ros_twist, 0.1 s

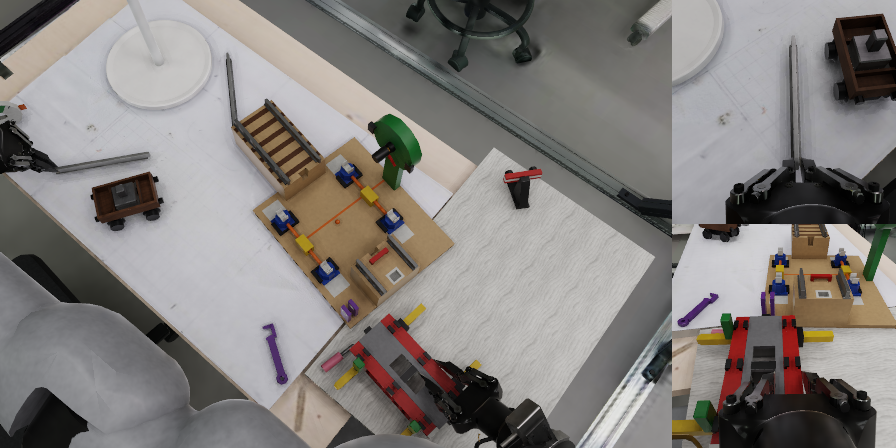R 294 13 53, 11 76 -64, 99 -15 0, 30. L 152 752 31, 32 -27 -91, -63 -78 1, 6. Camera 91 35 1016, 29 24 -93, 64 -77 0

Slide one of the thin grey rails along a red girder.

right_twist: {linear: {x: 0.000, y: 0.000, z: 0.000}, angular: {x: 0.00, y: 0.00, z: 0.00}}
right_gripper: {position: 0.019}
left_twist: {linear: {x: 0.020, y: -0.072, z: 0.159}, angular: {x: -0.01, y: -0.02, z: 0.00}}
left_gripper: {position: 0.000}
